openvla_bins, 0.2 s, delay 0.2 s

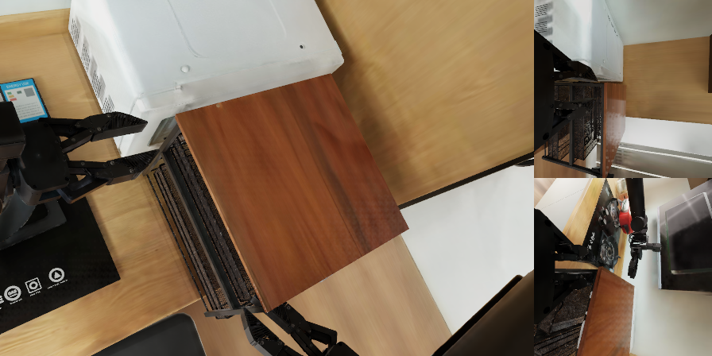R -18 185 624, -77 -62 15, 60 -61 53, 19. L -168 -49 604, 73 -25 63, 41 90 -13, 38. Camera 817, 43 -32 -85

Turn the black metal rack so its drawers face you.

124 131 136 128 128 128 87 128 128 128 128 128 128 96
